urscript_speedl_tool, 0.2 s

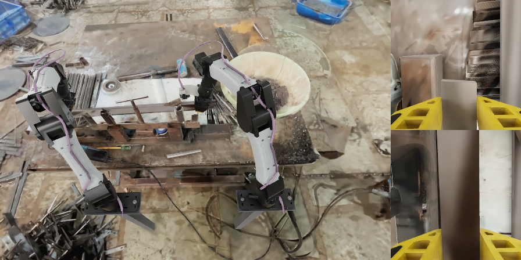R -9 737 563, -32 94 -9, -4 9 100, 29. L -577 741 540, -32 94 -9, -4 9 100, 29. Camera 849, -2 85 52, 100 3 0

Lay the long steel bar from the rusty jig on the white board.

speedl(in_tool([-0.059, 0.004, 0.159, -0.02, 0.03, 0.00]), a=5) # right
rq_move(255) # right
speedl(in_tool([-0.058, 0.001, 0.163, 0.00, 0.00, 0.00]), a=5) # left
rq_move(255) # left
